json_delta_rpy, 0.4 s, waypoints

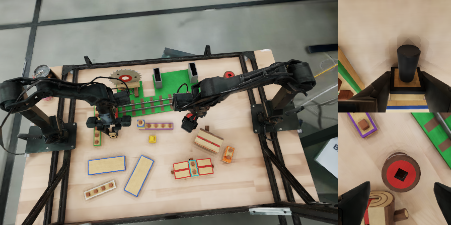R 14 -127 115, 8 11 -99, 82 -57 0, 65. L -6 232 21, -46 1 -89, -5 -100 1, 31. Camera -261 -15 890, 36 -2 -93, -9 -100 -2

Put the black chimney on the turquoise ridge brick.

{"right": {"grip": 0.83}, "left": {"position": {"x": -3.6, "y": 3.0, "z": 30.6}, "rotation": {"roll": 0.2, "pitch": -0.3, "yaw": 0.3}, "grip": 0.00}}
